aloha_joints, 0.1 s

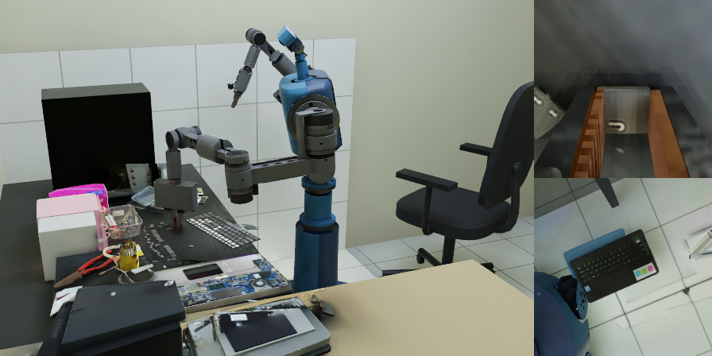R joints -123 8 115 -79 112 25, 324 -487 259, 37 7 -93, -6 -99 -9, 68. L joints -7 74 -69 -87 87 55, 484 234 19, -1 0 -100, -95 32 1, 13. Base. Camera 209 1979 819, -1 -94 -34, -100 1 0
[-0.116, 1.289, -1.209, -1.510, 1.524, 0.965, 0.19, -2.139, 0.147, 2.010, -1.372, 1.959, 0.435, 1.00, 0.000, 0.000, 0.000]

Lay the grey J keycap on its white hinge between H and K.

[-0.122, 1.267, -1.265, -1.512, 1.527, 0.816, 0.13, -2.139, 0.148, 2.010, -1.372, 1.959, 0.435, 1.00, 0.000, 0.000, 0.000]
